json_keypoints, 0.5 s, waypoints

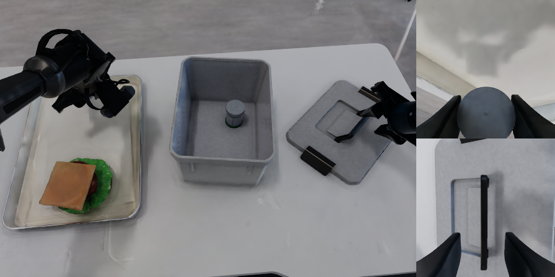R 352 -380 81, 52 12 -84, -65 -58 -49, 36. L 497 206 66, 45 30 -84, -72 68 -15, 40. Camera 10 -15 609, 53 -5 -85, -9 -100 0
{"right": {"points": [288.7, -394.3, 182.4, 370.0, -363.8, 95.0, 333.3, -396.1, 67.5]}, "left": {"points": [443.6, 170.5, 167.1, 476.0, 226.1, 61.5, 518.9, 185.7, 70.2]}}

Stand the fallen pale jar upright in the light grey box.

{"right": {"points": [288.6, -394.3, 182.4, 370.2, -363.8, 95.1, 333.3, -396.2, 67.5]}, "left": {"points": [405.7, 129.4, 293.1, 437.4, 119.1, 175.5, 476.1, 103.6, 196.6]}}
